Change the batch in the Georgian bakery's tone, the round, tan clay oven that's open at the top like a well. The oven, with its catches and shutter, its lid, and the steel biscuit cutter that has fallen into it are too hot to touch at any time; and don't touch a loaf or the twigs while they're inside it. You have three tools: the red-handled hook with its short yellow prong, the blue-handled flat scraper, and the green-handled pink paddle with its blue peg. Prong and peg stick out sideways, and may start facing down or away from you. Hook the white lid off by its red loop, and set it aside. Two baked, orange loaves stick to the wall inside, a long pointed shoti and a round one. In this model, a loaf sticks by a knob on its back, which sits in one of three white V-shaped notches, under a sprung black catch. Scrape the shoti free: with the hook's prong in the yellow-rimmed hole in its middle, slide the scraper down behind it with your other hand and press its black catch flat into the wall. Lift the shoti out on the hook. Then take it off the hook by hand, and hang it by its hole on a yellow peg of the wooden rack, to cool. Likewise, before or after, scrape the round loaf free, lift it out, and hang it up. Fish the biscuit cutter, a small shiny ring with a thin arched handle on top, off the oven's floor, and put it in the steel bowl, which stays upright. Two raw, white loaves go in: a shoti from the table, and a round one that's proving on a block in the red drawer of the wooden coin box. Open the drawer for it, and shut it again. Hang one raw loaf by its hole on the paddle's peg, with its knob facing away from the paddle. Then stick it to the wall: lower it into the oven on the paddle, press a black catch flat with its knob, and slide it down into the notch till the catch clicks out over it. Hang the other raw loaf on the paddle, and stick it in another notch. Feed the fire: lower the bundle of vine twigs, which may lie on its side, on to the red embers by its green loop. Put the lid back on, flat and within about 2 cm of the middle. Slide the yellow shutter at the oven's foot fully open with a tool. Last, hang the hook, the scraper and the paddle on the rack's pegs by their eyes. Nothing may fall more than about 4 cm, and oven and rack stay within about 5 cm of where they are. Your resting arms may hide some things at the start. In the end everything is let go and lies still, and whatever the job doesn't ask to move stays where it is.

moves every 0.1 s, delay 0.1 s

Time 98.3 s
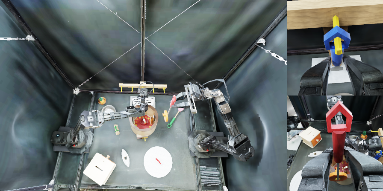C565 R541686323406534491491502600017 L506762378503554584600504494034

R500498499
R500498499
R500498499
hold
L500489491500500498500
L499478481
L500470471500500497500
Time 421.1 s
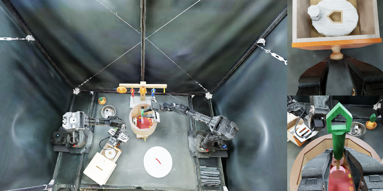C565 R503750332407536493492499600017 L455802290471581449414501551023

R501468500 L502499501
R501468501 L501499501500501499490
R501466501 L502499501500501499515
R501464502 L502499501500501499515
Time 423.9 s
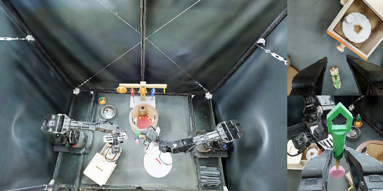C565 R495726290418538543548502588017 L459781288496596474402492483034

R493516480504507501490 L499494480504483497500
R494510487503504501490 L498494477504481497500
R495504492503501501490 L497495476503481497500
R498500498 L496497478503481497500
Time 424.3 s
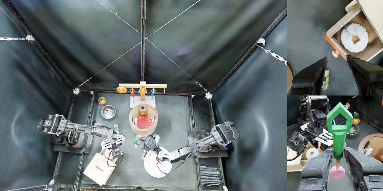C565 R494730285421537549553502585017 L457781283502598480409493459034

R500501502 L496498478503481496500
L496500478502481495500
R499501501 L496501478502482495500
L498499484501488496500
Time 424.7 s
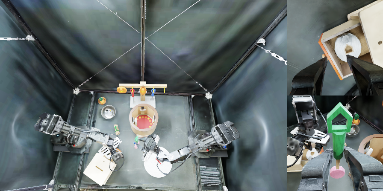C565 R494730285421536549553501585017 L453783277507599485423496436034

L499498485500491496500
L499499487500491496500
L499499486499491496500
R500502501 L500498486499494496500
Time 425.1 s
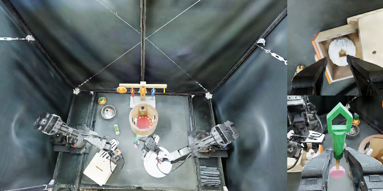C565 R494729285421536549553501585017 L451785274510599488432498427034

R500502501 L500497488499494496500
R500502501 L500497488499493497500
L501496489499495497500
L503496491499499497500
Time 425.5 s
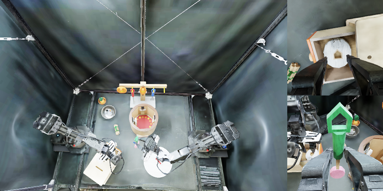C565 R494730286420535549553500585017 L450785273512599490439500421034

L505495492498500497500
L506495493498500497500
L507494495498499497500
L507494495498500497500
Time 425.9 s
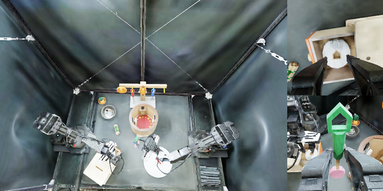C565 R494730286421535549553500585017 L450785272512599490439500421034

L507494495498500497500
L507494495498500497500
L506494494498500497500
L506494494498500497500
L506494494498500497500
L507494495498500497500
L507494495498500497500
L507494495498500497500
L506494494498500497500
L506494494498500497500
L506495495
L506495495
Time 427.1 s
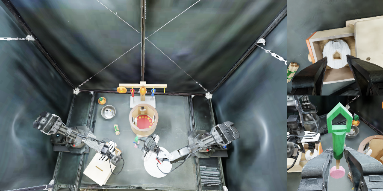C565 R494730286421535549553500585017 L450785272513599490439500421034

L505495495
L505495495
L505495496
L505495496
L505495495
L505495495
L505495495
L505495496
L507498495499499497494
L508501494499499497494
L509504494499498497495
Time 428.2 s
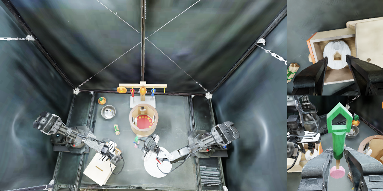C565 R494730286420535549553500585017 L451786272514598490440501420029

L508505492499498497500
L506506493499499497500
L504507494
L503505495
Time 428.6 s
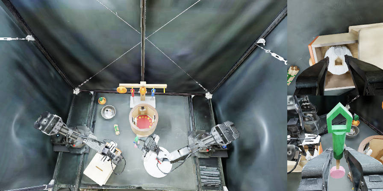C565 R494730286420535549553500585017 L453788271517598490442502419028

L503505495
L503506495
L503505495
L502503495
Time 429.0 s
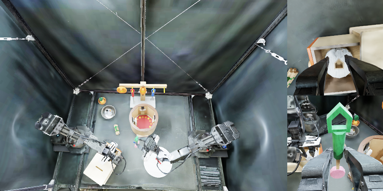C565 R494730286420535549553500585017 L453790271517598490442502419028

L502500495
L502499496
L501498497
L501498497
L502497497
L502497496
L502497496
L502497497
L503497497
L502497497
L502497497
L503497496
L503497496
L502497497
L502497497
L502497497
L502497497
L503497496
L502497497
L503497497
L502497496
L501497494
L501499493
L500500492499501500500
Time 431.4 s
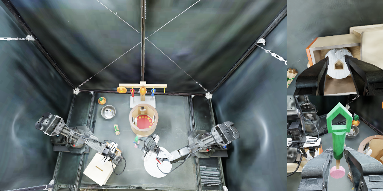C565 R494730286420535549553500585017 L453791271517598490442502419028

L500500493
L501500495
L501500498
L500500500
hold
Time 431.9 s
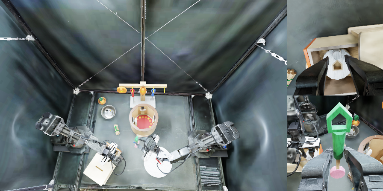C565 R494730286420535549553500585017 L452791270516598490441501419028

hold
L502499499
L502499499
L502499500
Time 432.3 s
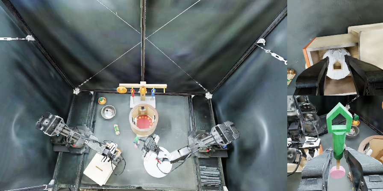C565 R494730286420535549553500585017 L452792271516598490441501419028

L502498499
L502498499
L502498499
L501499499
L502498499
L502498499
L502498499
L502498499
L503501497
L504503495
L503506495
L501508497
L499507497501500500500
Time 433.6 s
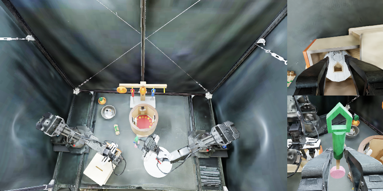C565 R494730286420535549553500585017 L453793270517598489441501419027

L500507497
L500508497
L501506497
L501503497
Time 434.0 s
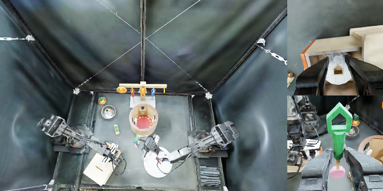C565 R494730286420535549553500585017 L453795270516598490441502419028

L501501498
L501500500
hold
hold
hold
L501499498
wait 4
L502499499
L502499499
hold
L502499499
hold
L502499499
L502499499499500499472
L501499499499500499472
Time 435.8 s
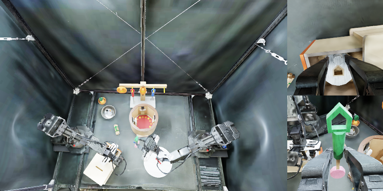C565 R494730286420535549553500585017 L453796270516598490441502419016

L501499499499500499484
L501499500500500499484
L501499500500500500484
L502490499499500499490
L504482498499500498490
L505474499
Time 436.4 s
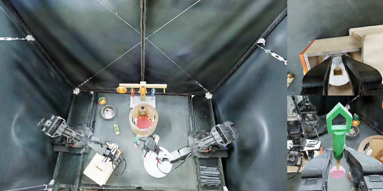C565 R494730286420535549553500585017 L453794270516598490441501419016

L504471500
L502468503
L503465505
L505465508
